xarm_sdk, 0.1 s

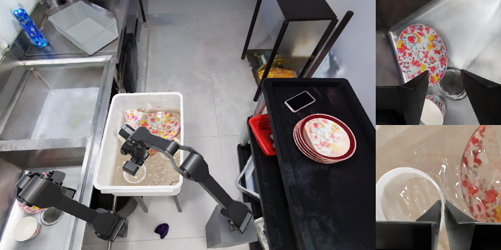R 281 178 -28, -10 26 -96, 87 -45 -21, 1. L 190 589 -93, 24 44 -87, -21 -85 -49, 44. Camera -102 -40 920, 52 -2 -85, -5 -100 -1
right.set_servo_cartesian([281.2, 178.3, -28.4, -167.8, -10.4, 60.7])
right.set_gripper_position(14)
left.set_servo_cartesian([190.2, 588.7, -92.8, -150.7, -6.5, -17.6])
left.set_gripper_position(436)

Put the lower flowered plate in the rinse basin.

right.set_servo_cartesian([283.4, 191.9, -30.1, -168.1, -11.1, 60.9])
right.set_gripper_position(0)
left.set_servo_cartesian([196.1, 586.1, -77.2, -151.6, -7.8, -15.9])
